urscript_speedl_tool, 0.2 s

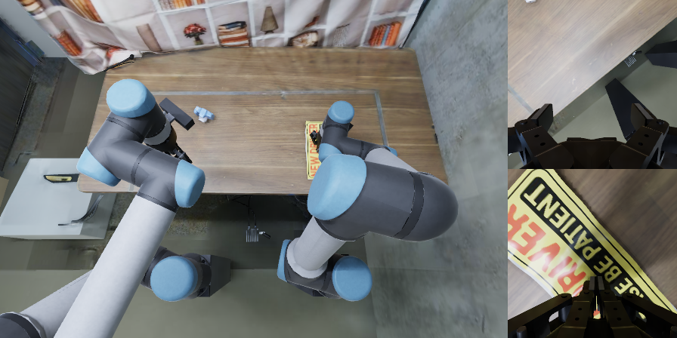R 273 995 441, 0 100 0, 73 0 -69, 1. L -225 703 294, 1 100 2, 76 1 -65, 85. Camera 1019, 0 94 34, 100 0 0

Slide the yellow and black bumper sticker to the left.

speedl(in_tool([-0.011, 0.009, -0.166, 0.00, 0.00, 0.00]), a=5) # right
rq_move(128) # right
speedl(in_tool([0.000, 0.000, 0.000, 0.00, 0.00, 0.00]), a=5) # left
rq_move(0) # left
